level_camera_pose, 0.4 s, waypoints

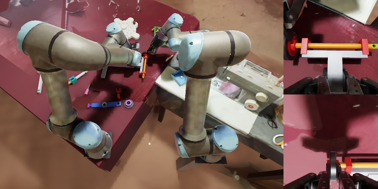R 35 911 811, -47 88 5, -12 0 -99, 13. L -53 930 724, 35 94 -4, -11 0 -99, 29. Camera 975, -1 88 47, 100 1 0
R509728453453588505488500401013 L487733431535594496489500401029

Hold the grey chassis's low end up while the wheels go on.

R508728451453588505488499401000 L487733431535594496489500401000
